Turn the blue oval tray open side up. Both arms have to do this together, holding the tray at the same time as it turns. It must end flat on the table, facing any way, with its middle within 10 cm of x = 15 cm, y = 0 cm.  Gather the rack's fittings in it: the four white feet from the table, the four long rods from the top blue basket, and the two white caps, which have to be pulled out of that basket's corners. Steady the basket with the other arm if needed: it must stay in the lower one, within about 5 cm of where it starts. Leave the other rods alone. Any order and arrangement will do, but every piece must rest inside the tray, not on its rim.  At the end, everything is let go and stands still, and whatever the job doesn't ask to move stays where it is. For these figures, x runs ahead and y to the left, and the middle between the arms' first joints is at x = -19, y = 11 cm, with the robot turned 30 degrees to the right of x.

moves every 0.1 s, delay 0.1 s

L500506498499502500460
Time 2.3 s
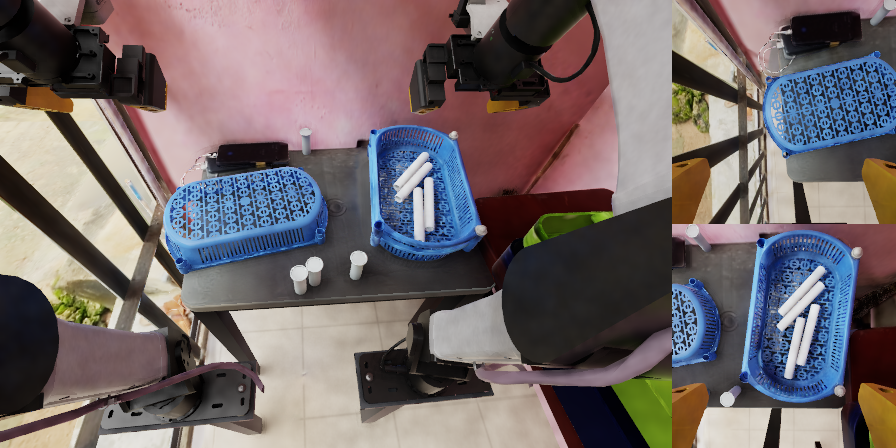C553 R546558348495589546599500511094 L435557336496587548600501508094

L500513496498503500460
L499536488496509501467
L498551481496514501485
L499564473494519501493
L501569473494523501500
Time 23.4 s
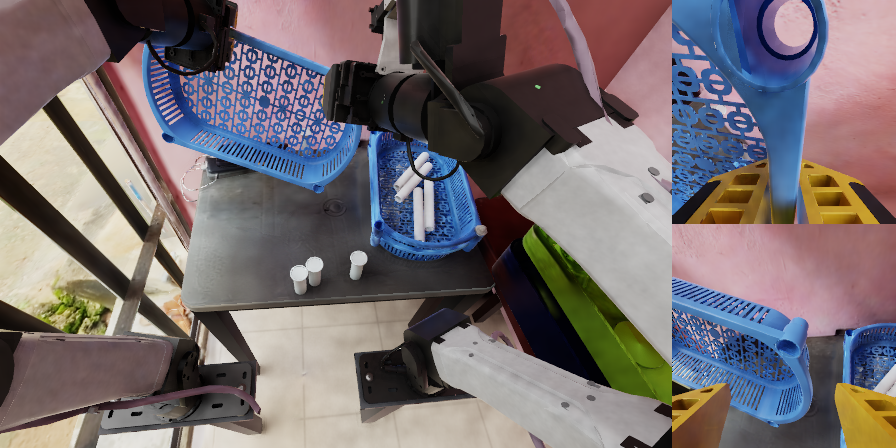C553 R513556350474540588596516521065 L465547371514543589526412539010

R515529525507510472500 L501492501501495494491
R512525526502507477500 L501492501501496494491
R510526525499505480500 L501492501501496494491
R511525519498504482500 L500493501501496495491
R513520513500503484500 L500496500501497497491
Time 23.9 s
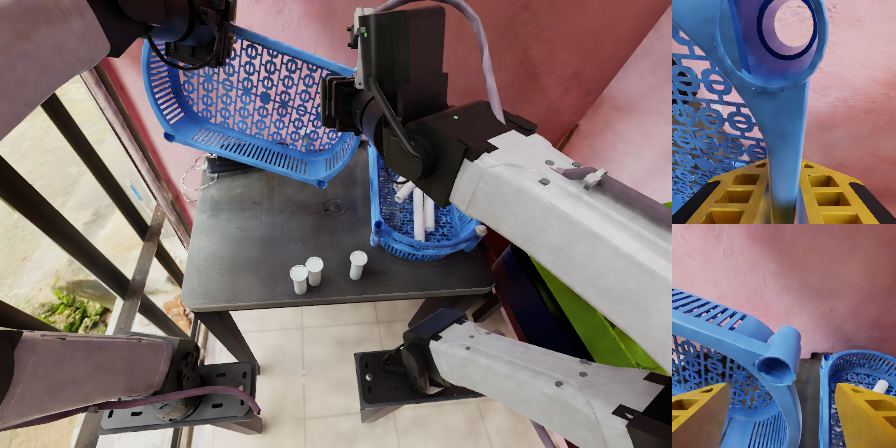C553 R512561360486535593599500515065 L465545372513543590523411539010

R512515507500502485500
R512515503499502485500
R511516501499502486500
R512515501499502486500
R512515500499502486500
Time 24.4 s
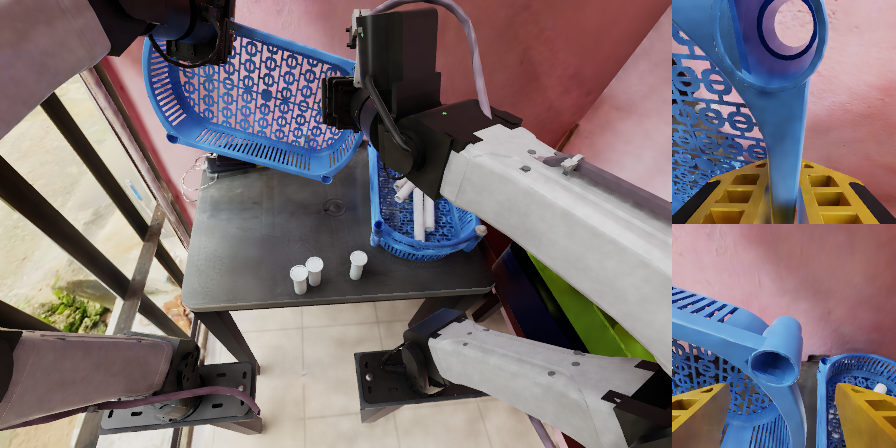C553 R513562362487534593599499514065 L465545372511542590520410540010

R512514500499502486500
R510512500500502487500
R508506500500501489500
R506503500500501492500
R504500500501500495500
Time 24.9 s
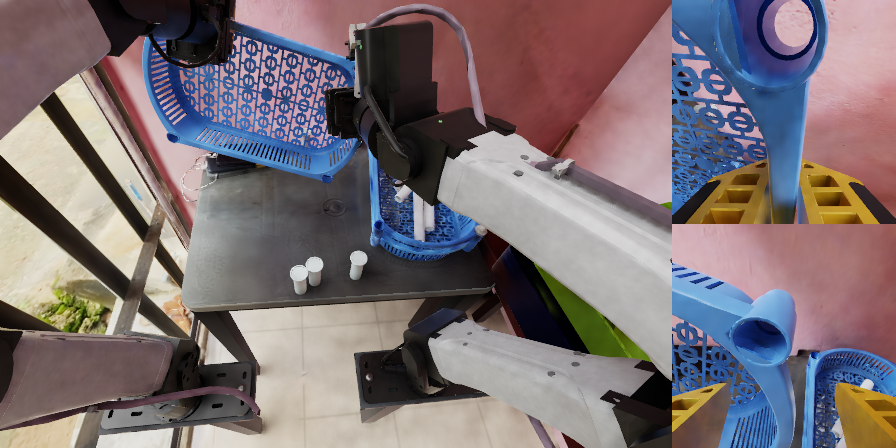C553 R515566363492536593599490512065 L465545372511542590520410539010

hold
hold
hold
hold
hold
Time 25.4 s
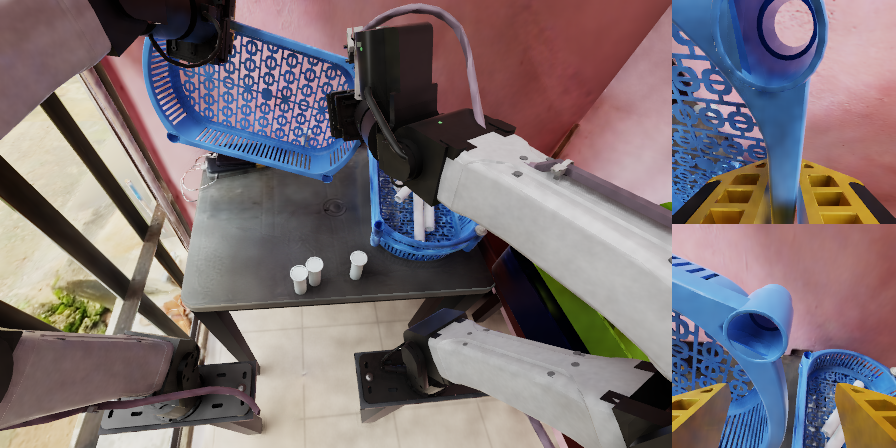C553 R516566363493536593598486512065 L465545372511542590520410539010

hold
R499499500500500501460
R499499500500500501460
R499500501500500501460
R499500501500500501474
R501500501500501501487
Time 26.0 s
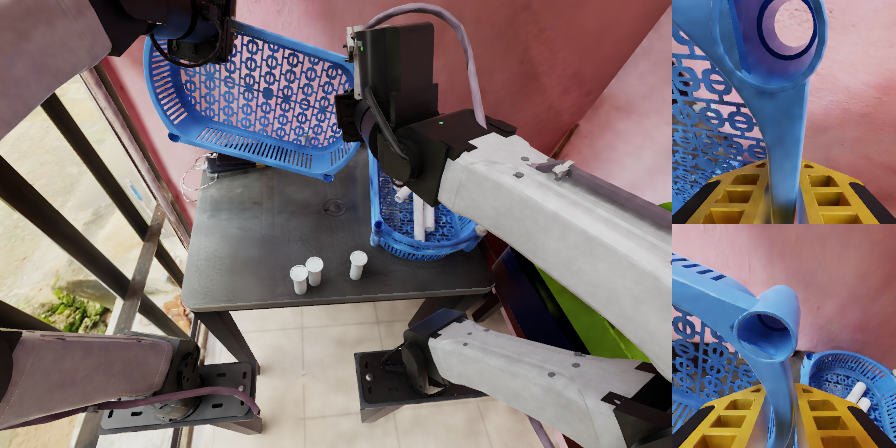C553 R515566362492536593598486514013 L465545372512541590520410539010

R501500501500501502488
R500503502496500501488 L498506501496499499491
R500505502493499501490 L496511502492498498491
R498510504485497499490 L493523505484496496491
R499508508480497499490 L492527508480494494491
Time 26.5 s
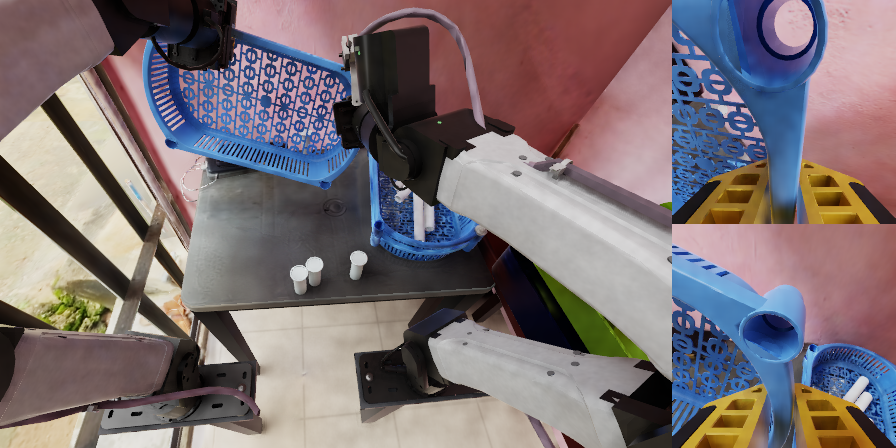C553 R514571361490546588597484519011 L464550371509551586520415548010

R497509512477495498490 L489532509477492492491
R495511514476494498490 L488535509475491492491
R494515515475494498490 L486540508473490491491
R494517516475494498490 L486543507473489491491
R493520517474494497490 L486547505472489490491
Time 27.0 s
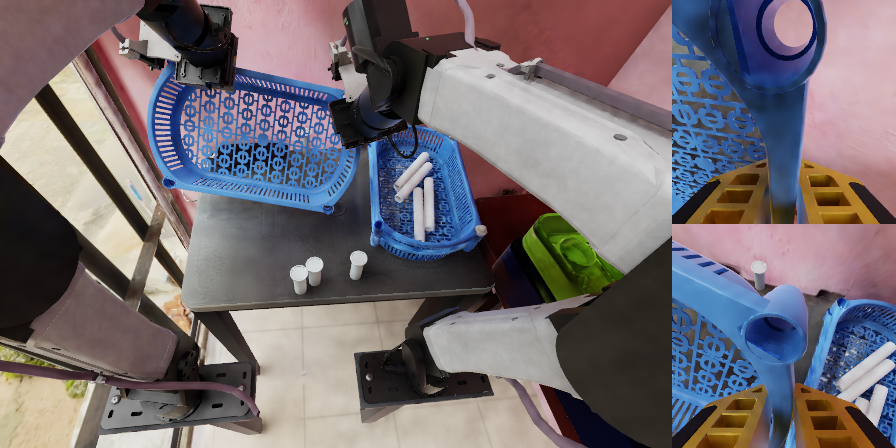C553 R512580362487576564593487535011 L460566373504577563508437577010

R492522518474494497490 L486548503472488490491
R491526518474494497490 L486551501472488490491
R491529517474494497490 L487553499472488490491
R490533516474494498490 L487555496472488491491
R489536516474495498490 L487556494471488491491
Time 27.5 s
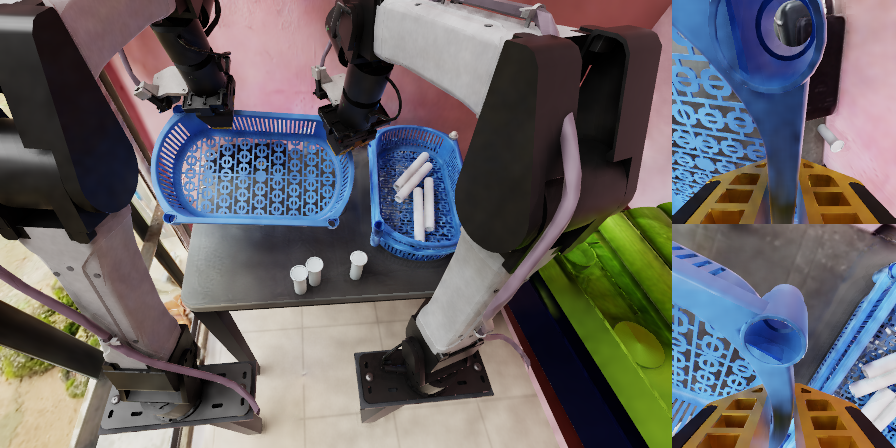C553 R509593365490597524586496550011 L455588372506596527492474596010

R490538514477496498490 L489554495475489492491
R491540514480498499490 L491553495478490493491
R494539512485500500490 L494549497482493494491
R496539511488503500490 L497546499485495495491
R498535509491504500490 L499540500488496496491
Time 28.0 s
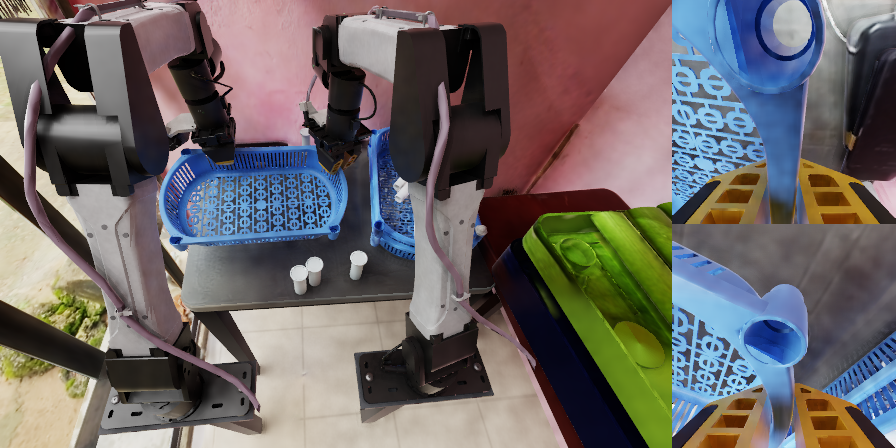C553 R506611368496600493581508558011 L451610371510599497482504598010

R499531508493504501490 L499536500490496496491
R499525509495504501490 L499530500493496496491
R498522509496504501490 L498526500494496496491
R499517508496504501490 L498521498494496496491
R499514507496504501490 L499518497494496497491
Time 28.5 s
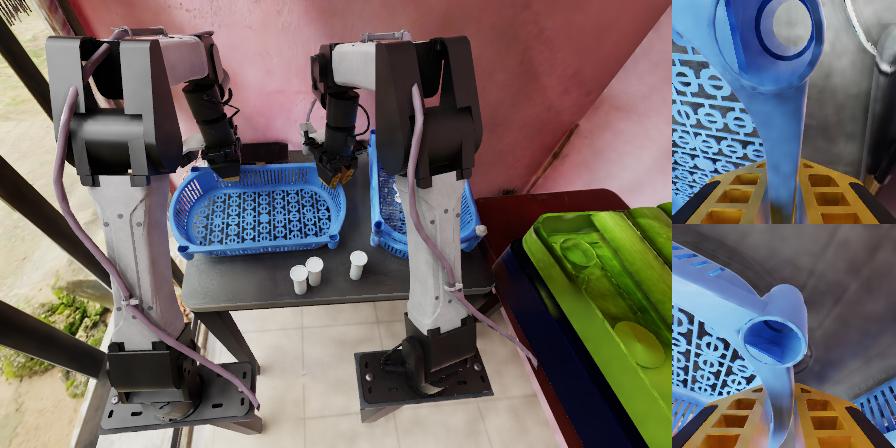C553 R506621369497599485581511557011 L451622371512599489482513597010

R499510506497505501490 L499512497495496497491
R499508506498505501490 L499510498496496497491
R500508506498505501490 L499510498496496497491
R500508506498505501490 L499510497496496497491
R500508506498505501490 L499510497496496497491
R500508506498505501490 L499510497496496497491
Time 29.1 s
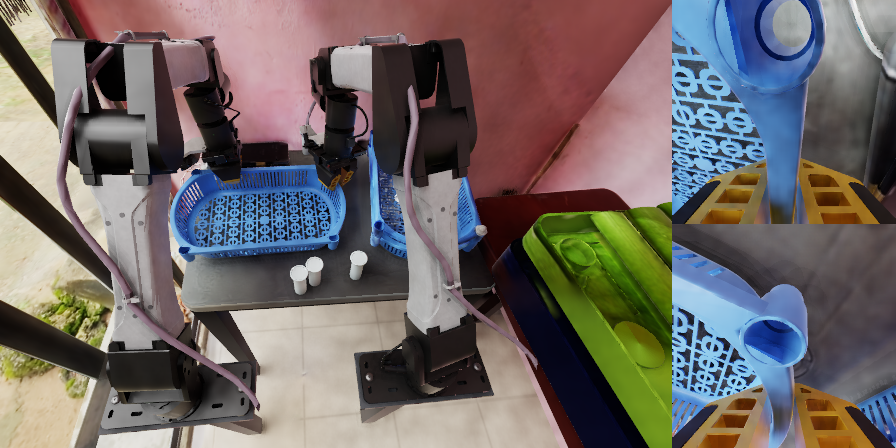C553 R506622369498599483581512557011 L451624371512598488482514597010

R500507505499505501490 L499509498496497497491
R500506504500505501490 L499507497496497498491
R500506504500505501490 L500506497497497498491
R500505504500504502490 L499504497498497499491
R500504503500504502490 L499503497498497499491
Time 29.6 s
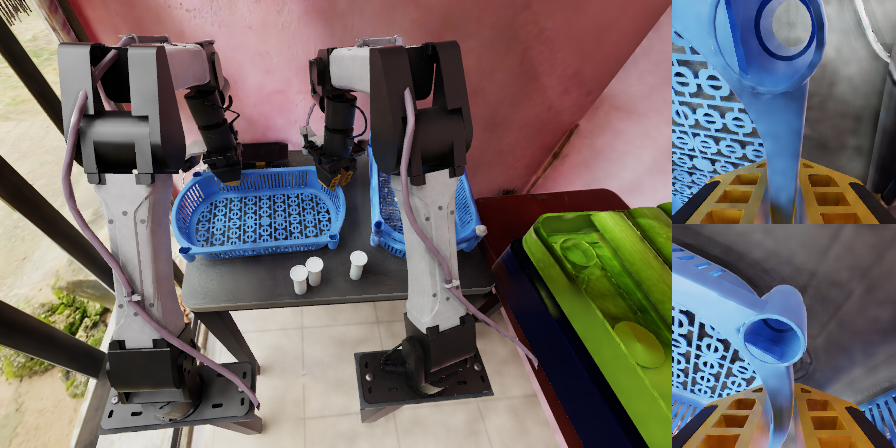C553 R506623369498598482581512557011 L451625372514598486482516597010

R500504503500504502490 L499502497498497499491
R500504503500504502490 L499502497498497500491
R500504503500504502490 L500501498
R500503503500504501490
R500503503500504501490
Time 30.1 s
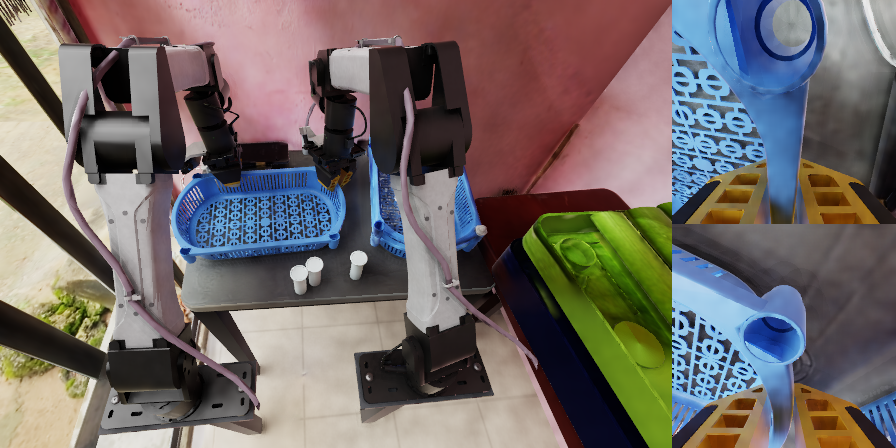C553 R506624369498598482581512557011 L451626371515598485480518596010

R500503502500505501490
R501502502500504501490
R501502502500504501490
R501502502500504501490
R501502502499504501490
R501502502499504501490
R500502502500504501490
R500502502500504501490
R501502502499504501490
R501502502499504501490
R500502502500504501534 L500500500501500500536
R500502502500504501534 L500500500501500500536
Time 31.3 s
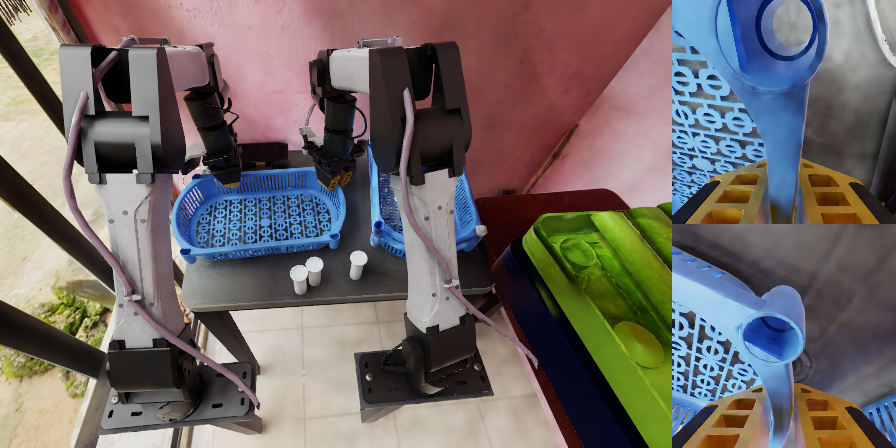C553 R506624370497598483582512555016 L451626371515598485478519596015

R503485493499502499524 L498488503502503500524
R498464481500495499500 L497477508503508501500
R501447458505498498500 L494462513507509502500
R505432439511503498500 L492454519512510503500
R509435417514506497500 L501465520514519509500
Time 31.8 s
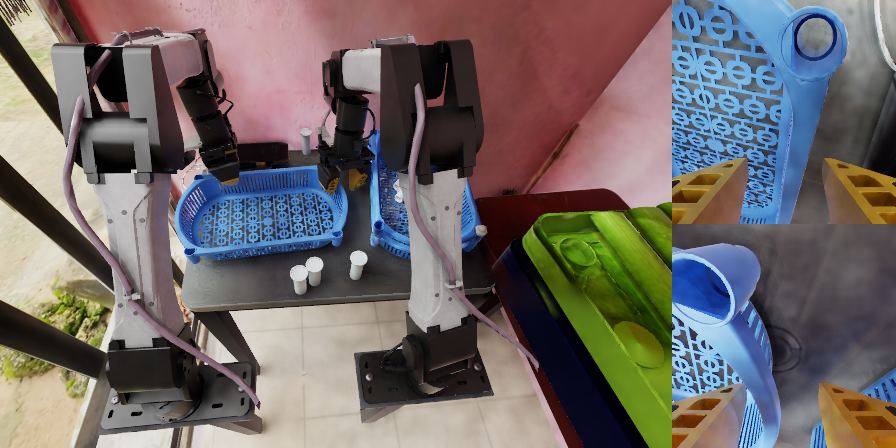C553 R511618362495598480592512536044 L450618372518597484471520594045

R510450409514508495500 L510475523517528514500
R513480407511509493500 L522480530523543524500
R516501409509510492500 L534477535528554532500
R514507433507507493500 L538473532529560538500
R512503456506503494500 L534471529528561541500
